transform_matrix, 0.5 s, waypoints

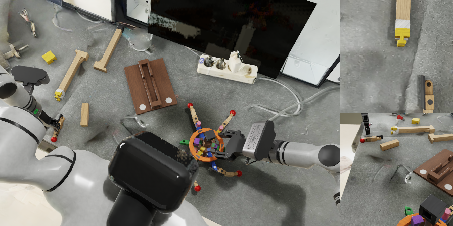R 300 -55 136, -5 71 -71, 100 7 0, 50. L 97 446 53, 1 1 -100, 27 -96 0, 33. Camera 2 -65 1013, 32 19 -93, 51 -86 0
right matrix: -0.053 0.998 -0.047 0.300 0.704 0.070 0.707 -0.055 0.708 0.005 -0.706 0.136; gripper: 0.050
left matrix: 0.962 0.274 0.013 0.097 0.274 -0.962 0.007 0.446 0.014 -0.003 -1.000 0.053; gripper: 0.033

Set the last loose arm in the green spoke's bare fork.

right matrix: -0.054 0.997 -0.047 0.300 0.705 0.071 0.706 -0.054 0.707 0.005 -0.707 0.136
left matrix: 0.962 0.271 0.017 0.120 0.271 -0.963 0.002 0.448 0.017 0.002 -1.000 0.026
